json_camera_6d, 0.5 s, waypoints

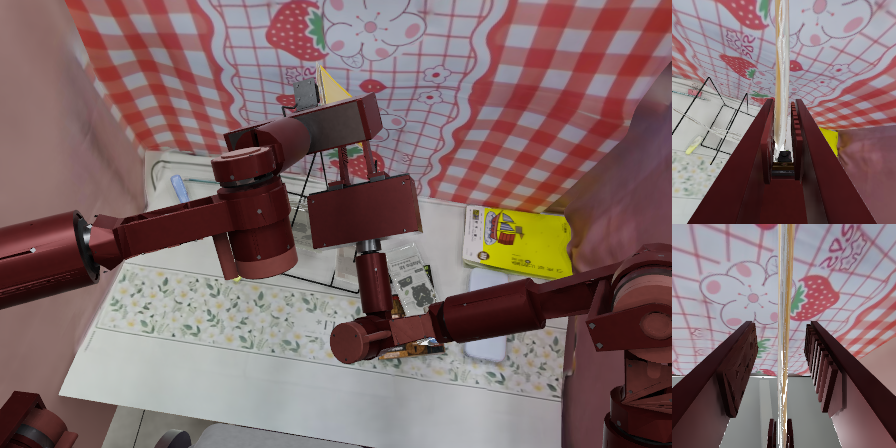R 27 -128 792, -14 -98 15, -94 18 31, 30. L -7 -144 693, 23 -32 92, 94 -18 -30, 9. Camera 1146, 0 -41 -91
{"right": {"position": [0.027, -0.128, 0.792], "rotation": [0.326, 0.100, 0.940, -0.935, 0.178, 0.306], "gripper": 0.030}, "left": {"position": [-0.007, -0.144, 0.693], "rotation": [-0.257, -0.931, -0.259, 0.938, -0.176, -0.298], "gripper": 0.009}}

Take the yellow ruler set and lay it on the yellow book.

{"right": {"position": [0.026, -0.137, 0.793], "rotation": [0.319, 0.099, 0.943, -0.938, 0.174, 0.299], "gripper": 0.030}, "left": {"position": [-0.008, -0.144, 0.693], "rotation": [-0.259, -0.931, -0.259, 0.938, -0.178, -0.298], "gripper": 0.000}}
